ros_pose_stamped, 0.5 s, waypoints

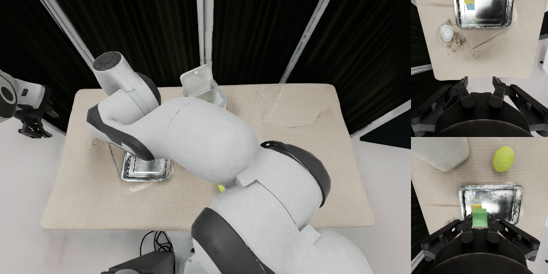R 538 229 124, -4 0 -100, -100 1 4, 32. L 504 512 201, 0 0 -100, -100 0 0, 64. Camera 194 -11 853, 39 2 -92, 2 -100 -1
right_pose: {position: {x: 0.5382, y: 0.2292, z: 0.1243}, orientation: {x: 0.702, y: -0.711, z: -0.014, w: 0.013}}
right_gripper: {position: 0.0324}
left_pose: {position: {x: 0.5038, y: 0.5122, z: 0.2015}, orientation: {x: 0.706, y: -0.708, z: 0.001, w: 0.000}}
left_gripper: {position: 0.0637}

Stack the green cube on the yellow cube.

right_pose: {position: {x: 0.5441, y: 0.2272, z: 0.1296}, orientation: {x: 0.706, y: -0.708, z: 0.001, w: 0.006}}
right_gripper: {position: 0.0000}
left_pose: {position: {x: 0.5038, y: 0.5120, z: 0.2016}, orientation: {x: 0.706, y: -0.708, z: 0.002, w: 0.000}}
left_gripper: {position: 0.0636}
